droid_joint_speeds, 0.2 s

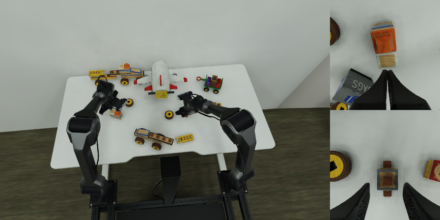R joints 26 112 -65 -7 30 16, 381 -131 52, 33 9 -94, 27 -96 0, 45. L joints -9 116 -86 14 59 105, 421 290 81, 10 18 -98, -87 50 0, 1. Camera -145 19 1007, 50 -3 -87, -7 -100 -1

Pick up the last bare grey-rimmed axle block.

[0.00, 0.11, -0.02, -0.02, -0.09, 0.03, 0.55, 0.00, 0.00, 0.00, 0.00, 0.00, 0.00, 0.98]
